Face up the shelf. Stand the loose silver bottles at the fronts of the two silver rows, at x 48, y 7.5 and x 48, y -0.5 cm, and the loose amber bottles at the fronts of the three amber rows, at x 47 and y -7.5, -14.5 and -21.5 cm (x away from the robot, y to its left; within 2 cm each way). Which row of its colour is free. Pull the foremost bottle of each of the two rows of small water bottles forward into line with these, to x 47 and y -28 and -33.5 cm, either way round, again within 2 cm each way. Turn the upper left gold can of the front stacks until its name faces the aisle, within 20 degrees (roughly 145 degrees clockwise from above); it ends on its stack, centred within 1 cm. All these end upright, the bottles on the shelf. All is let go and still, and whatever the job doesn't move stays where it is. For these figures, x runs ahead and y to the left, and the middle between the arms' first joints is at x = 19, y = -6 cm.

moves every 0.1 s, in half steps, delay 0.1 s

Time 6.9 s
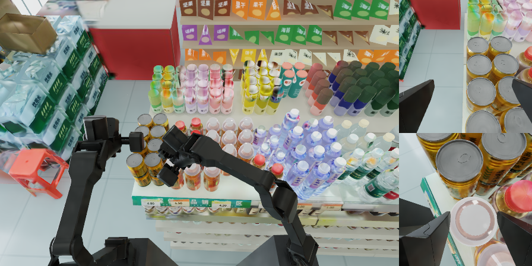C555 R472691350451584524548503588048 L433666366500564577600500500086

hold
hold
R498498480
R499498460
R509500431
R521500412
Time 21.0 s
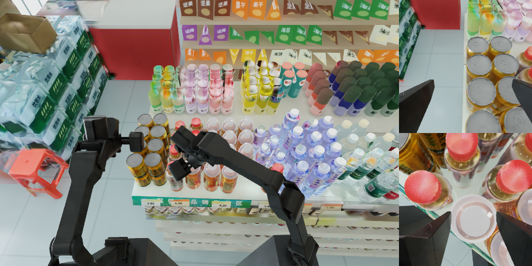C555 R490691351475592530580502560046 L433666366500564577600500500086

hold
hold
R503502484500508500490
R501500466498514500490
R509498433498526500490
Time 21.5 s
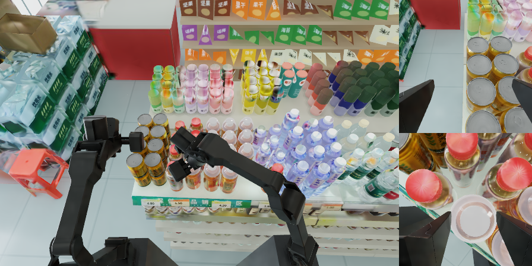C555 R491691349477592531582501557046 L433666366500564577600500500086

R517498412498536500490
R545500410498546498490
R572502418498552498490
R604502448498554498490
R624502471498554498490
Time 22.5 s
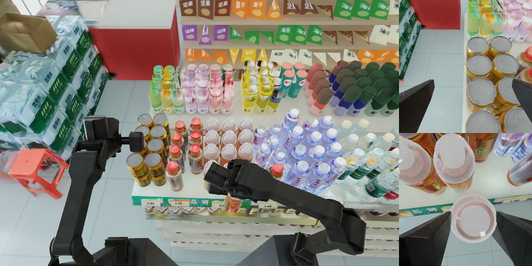C555 R534690327508592537598499481046 L433666366500564577600500500086

R571506559500550498490
R534508576500544498490
R510510583500538500490
R497510572500530498490
R495510561500524498490
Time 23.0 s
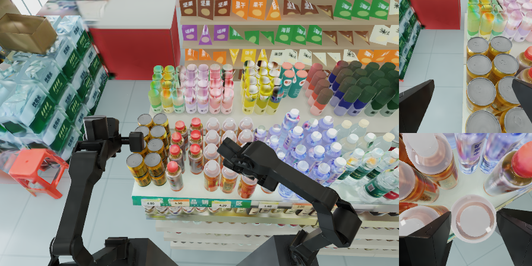C555 R546692343523592531583498445046 L433666366500564577600500500086

R497514534500512498490
R497520514
R500516502
R500508500
R502506498
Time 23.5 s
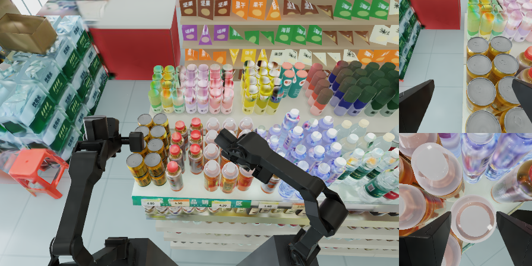C555 R545694350526592531578499438046 L433666366500564577600500500086

R500506498
R500506498
R500506498
R502504498
hold
R502504498
R500504498498500500518 L500506498495482490500
R500504498498500500518 L502512494491462483500
R500504498498500500517 L503518492486442473500
R498502498 L503522490483432467500
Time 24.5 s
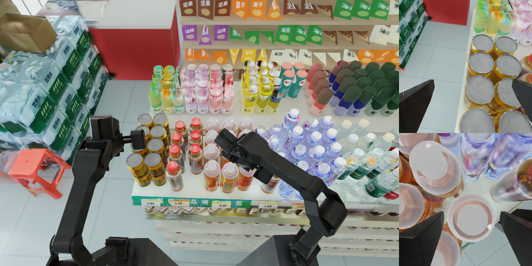C555 R545695350526592530578498438063 L433667366492568573598494517086

R495478492 L503526488483428465490
R489458485 L503526486483426465490
R523452482502514500492 L505528486483426465500
R561460483502530500492 L505528486483426463500
R597480489502540500500 L507530485483428465500
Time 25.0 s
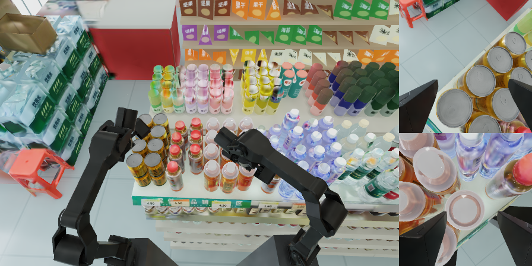C555 R548688347528592528575497434055 L434673363472582550564477573077

R614496493502542500500 L509530485483428465500
R592508495500534498500 L509530483483428465500
R562508497498526498500 L509528485483428465500
R526506498498512500500 L507528485485428465500
R508502499 L509526487489428463500
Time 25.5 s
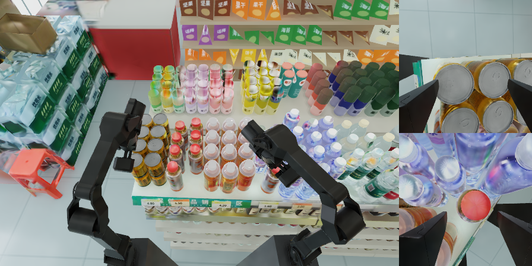C555 R568687346536591520555497416056 L435680359473594522508479597076

L509524489493428462500
L509524489493428460500
L507520489493440466500
L506516494494452474500
L504508498497476486500
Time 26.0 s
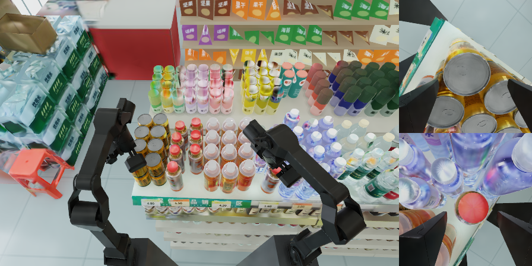C555 R569687346536591518553496415056 L437687355497600504442494581076

L502502500500492496500
hold
hold
hold
hold
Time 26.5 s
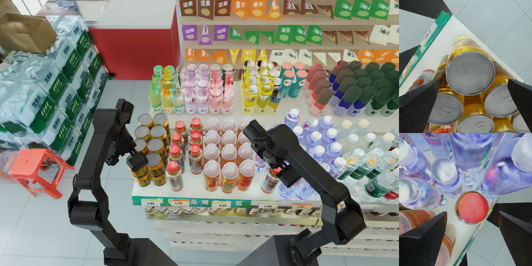C555 R569687346536592519553496415056 L437687355500600504437497577076

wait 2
R506516502 L498514496494500500500
R512534501 L498526496490500501500
R516542505 L498538496486500501500
R515540507 L500542498486500501500
R510524503500500498460 L500528498492500501460
R502506500500500500460 L500510500498500500460
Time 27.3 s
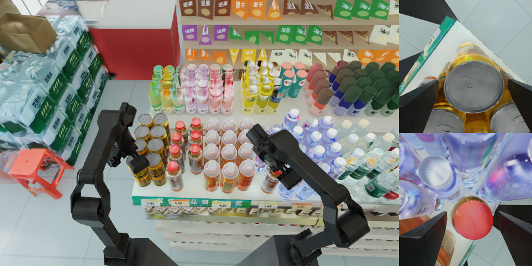C555 R572695347536592518552497415048 L437694354499600495436503577070

R500500500500500500460 L500502500500500500460
R500498502500500500464 L500502500498500500460
R500498502500500500464 L500500502500500500460
R500500500500500500464 L500500502500500500460
hold
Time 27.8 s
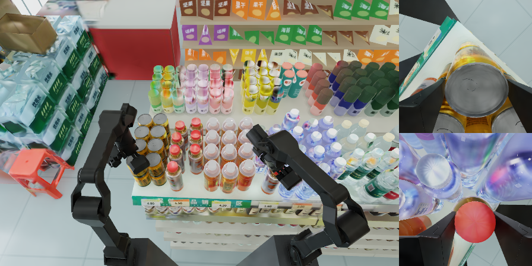C555 R572695347536592518552496415036 L437695354499600494436504577062

hold
R500492500 L498488496502500500490
R500484502 L496476494506500500490
R500478502 L491468491510500499490
R498480504 L487466485512500499490
R498488502 L491480489508500499490
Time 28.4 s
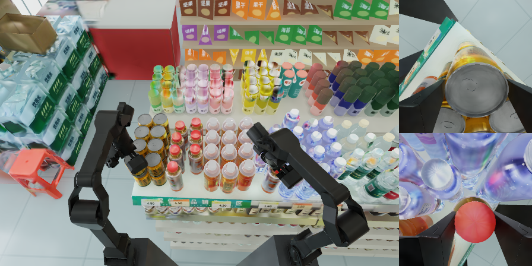C555 R572692347536592518552496415036 L436691353500600499436501577062

R500496500 L496492496
hold
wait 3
R487500489500492500490 L500498500500520500490
R474498478500482500490 L500498500500540502490
R453498457500468500490 L500498500500570504490
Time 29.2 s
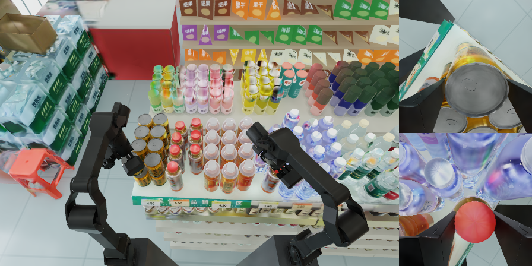C555 R570692346535592519555496417036 L435689352500600501443499582062

R438498443500456502490 L500500500500588504490
R425498435500448502490 L502500500500598504490
R419498434500446502490 L502500500500598504490
R410498445500444502490 L500500500500600506490
R402498455500440502490 L498500500502600506490
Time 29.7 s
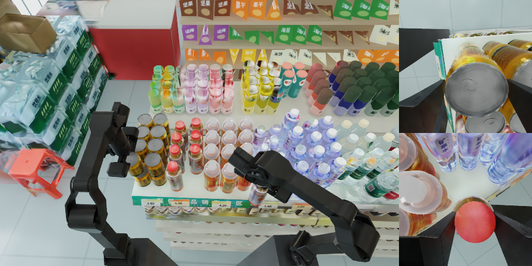C555 R553691331523592531584497445036 L435689352500600501517499599062

R386498476500434502490 L500500502503600508490
R375498489502432502490 L500500500501598508490
R368496504502432504490 L500500500501598508490
R369496514502432502490 L498500500500598506490
R369496520502432502490 L498502498500600506490
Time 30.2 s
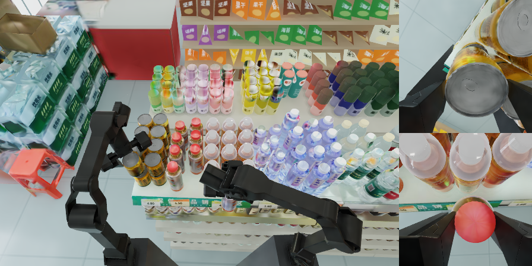C555 R523691327501592538600500500036 L436689352499600502586500551062

R369496522502432502490 L500500500500600506490
R384498535502430504490 L500500500500598506490
R399500548502428504490 L500500500500598506490
R435502565502434502490 L500502502498592504490
R460502575504442502490 L502506502498586504490
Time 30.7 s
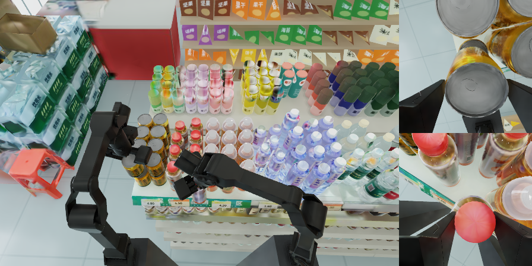C555 R495692336477592531582502557036 L436689352499600502595501468062

R485506567502456502490 L509518509494564502490
R496508554502466500490 L511530515488544501490
R498514528500482500490 L509530511490520501490
R499518512500494502490 L504524504496506500490
R498512502 L502512500
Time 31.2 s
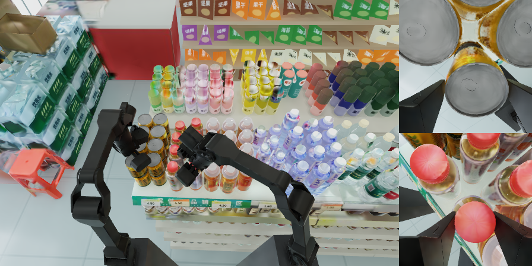C555 R492695349468592523562502579036 L438694354500600496573498432062

L500504502
hold
hold
R500498500500500500520 L500500500498500500515
R500500500500500500520 L500500500498500500515
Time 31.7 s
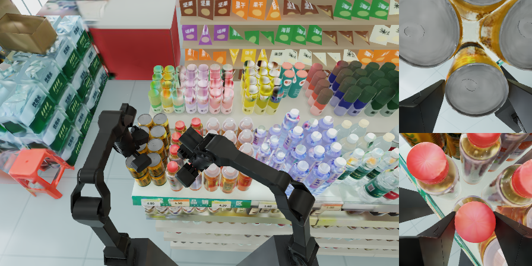C555 R492696349467592523562502578036 L438695354499600497573498432062

R500500500500500500520 L500500500500500500515
hold
R510482493 L500474500508500499500
R517460489 L498446500516500499500
R548446498500520500500 L489424483528494496509
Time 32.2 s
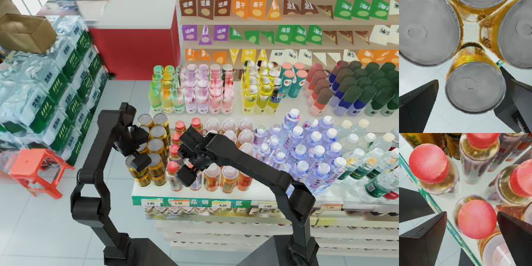C555 R493693348467592523562502578056 L438692354500600500573500432077

R573446509500538500500 L479416465532490494509
R598462523500560498490 L477438464525470480506
R609476532498570498490 L482462473518456469500
R615490535498576498500 L485478481520456468500
R615496533498578498500 L487482485528466476500
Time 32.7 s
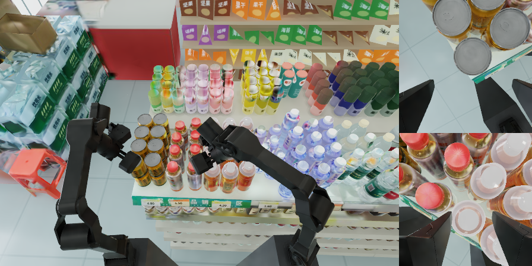C555 R513683353481592534589502545046 L433677348511597522587501451086

R613502534498578496500 L493490490519482489500
R617502535498578498500 L498496496506494496500
R615506533500578498500
R613510532500578498500
R609518530500572498500
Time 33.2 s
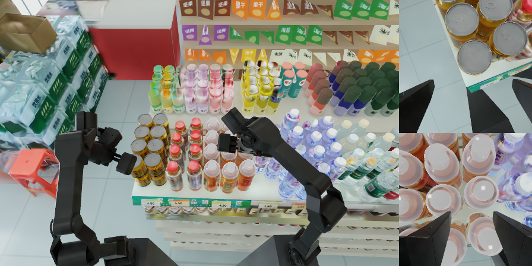C555 R542683362509592538598499479046 L432675346515593533592498462086

R607524530500568498500
R580522522498550498500
R553516514498534498500
R523508506500516500500
R508504503
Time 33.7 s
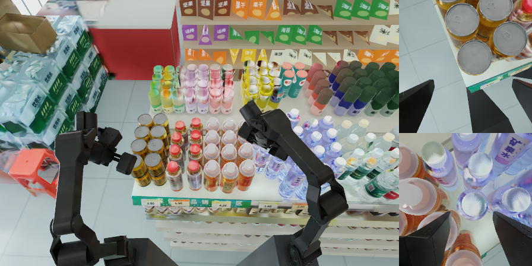C555 R562687367526592530579498439046 L432675346515593533592498462086

hold
hold
hold
R504516504
R511532509
R513540511
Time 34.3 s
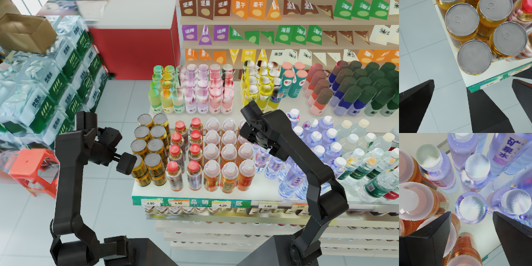C555 R562688368526592530578498438046 L432675346515593533592498462086

R511536513
R507520510500500498460
R502506504500500500460
R500500500500498500468
R500500498500498500471
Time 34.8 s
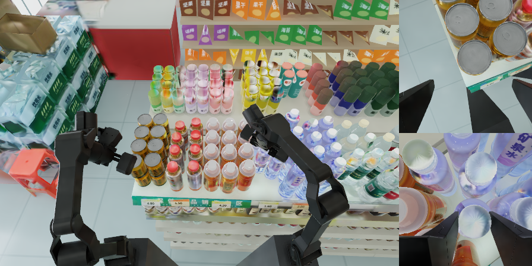C555 R564695370526592529578498438029 L432675346515593533592498462086

R500502500500500500471
R502502500500500500471
hold
hold
R498488500
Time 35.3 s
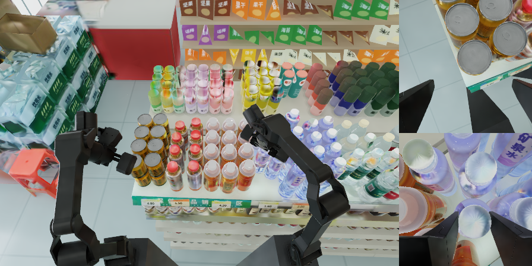C555 R564695370526592530579498438029 L432675346515593533592498462086

R498478502
R498482502
R498490502
hold
hold
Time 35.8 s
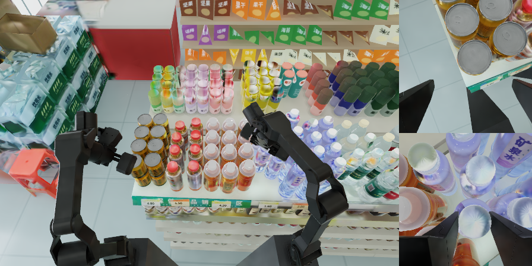C555 R564693370526592529579497438029 L432675346515593533592498462086

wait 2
R495498482500510500490
R489498465500518500490
R489502429498532500490
R491502404498542500490
R495502406498540498490
R498502424500534498490
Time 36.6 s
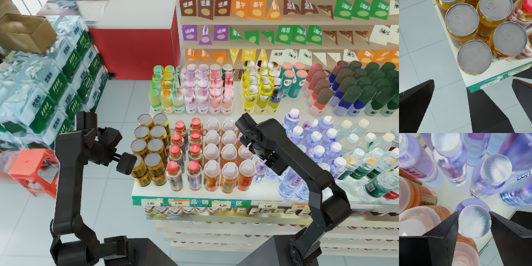C555 R562692355533592522562497422029 L432675346515593533592498462086

R499512460500518500490
R501522484500508500490
R500518498
R500506500
hold
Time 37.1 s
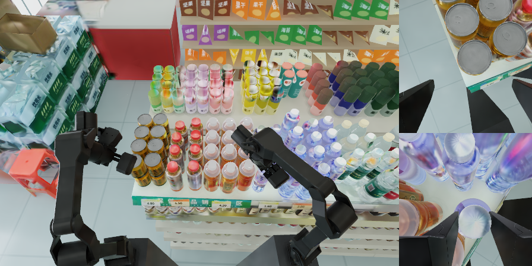C555 R562694348536591519553497415029 L432675346515593533592498462086

R500504500
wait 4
R500502498498500500518
R500502498500500500518
R500500500500500500517
hold
R494482496
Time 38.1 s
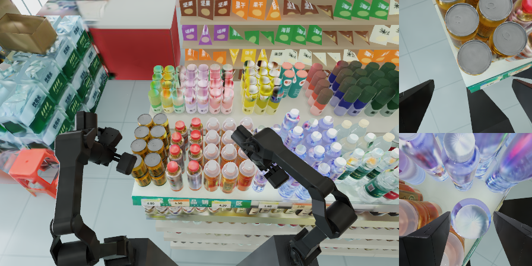C555 R562695348536591519553497415047 L432675346515593533592498462086

R487464493
R509454513507510508500
R533454534511522515500
R558472556507530514500
R569492565501530510500
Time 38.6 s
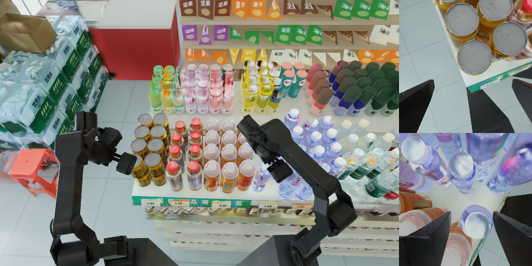C555 R565686352532593519544503410046 L432675346515593533592498462086

R558506552496524506500
R539508535496518504500
R515504515498508502500
R504500506
hold
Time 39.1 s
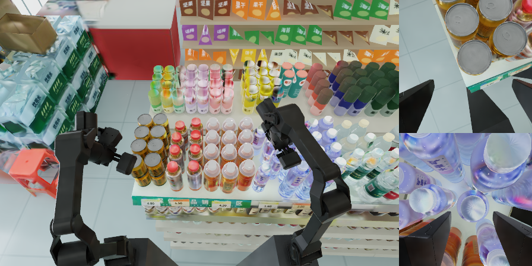C555 R575687361531594512529503404046 L432675346515593533592498462086

hold
hold
R506512500494500496500
R510528501488500495500
R512540503490500497500
R514540503
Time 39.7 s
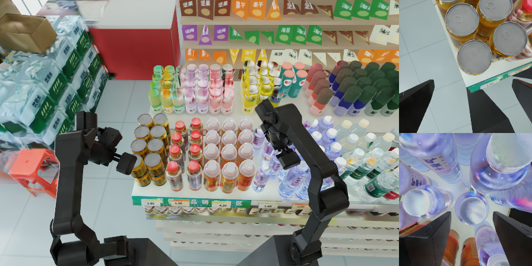C555 R576691361532594508529498404046 L432675346515593533592498462086

R508524501498500498460
R504506500500500498460
R498500500500500500468
R500502500500500500470
R500500500500500500470
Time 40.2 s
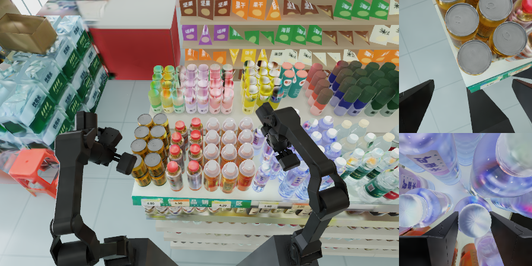C555 R577695362533594507529497404030 L432675346515593533592498462086

R500500500500500500470
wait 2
R498488502
R500478504
R500482502
R500492502
hold
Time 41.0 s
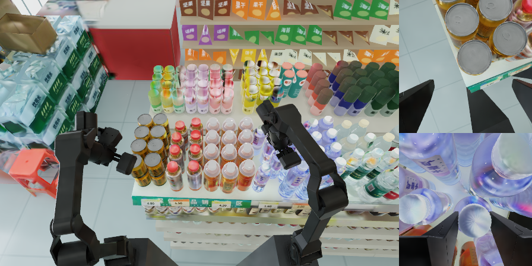C555 R577692362533594506529496404030 L432675346515593533592498462086

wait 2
R493498483
R487498465
R490502447
R497504440
R501514462
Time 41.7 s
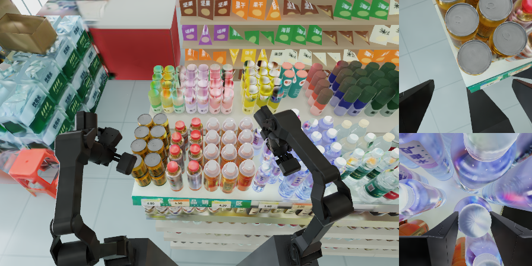C555 R576692354533594506529496404030 L432675346515593533592498462086

R499520488
R500514500
R500504500
hold
hold
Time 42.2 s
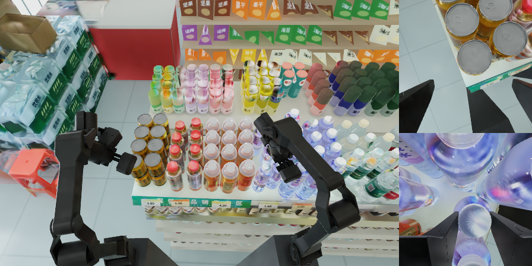C555 R576695351533594507529497404030 L432675346515593533592498462086

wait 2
R500500498498500500518
R500500498498500500518
R500500500500500500517
hold
R492478499504500502500
R486456495508500503500
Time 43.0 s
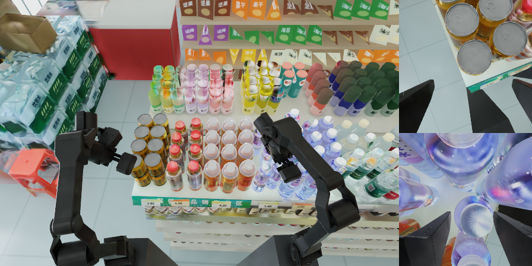C555 R576694351533594507529497404047 L432675346515593533592498462086

R483422485525500512500
R484398475540500519500
R500408468533476508538
R515432465519452489538
R522460472508450479525
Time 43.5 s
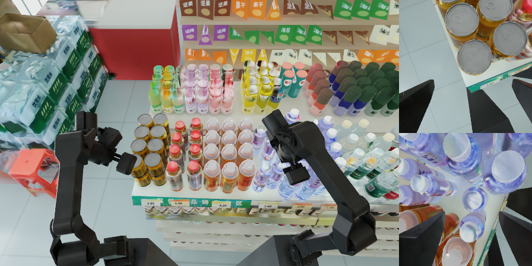C555 R573675346524592530537520409071 L432675346515593533592498462086

R518474479505460484500
R509490489499480492500
R504496496500492496500
hold
hold
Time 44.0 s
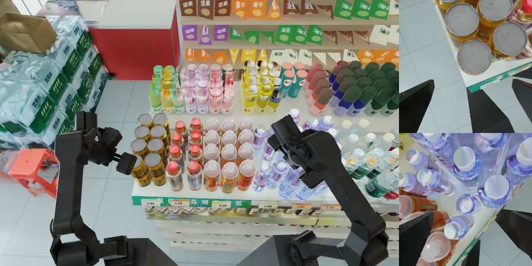C555 R576670343524589538559517421086 L432675346515593533592498462086

hold
hold
hold
hold
hold
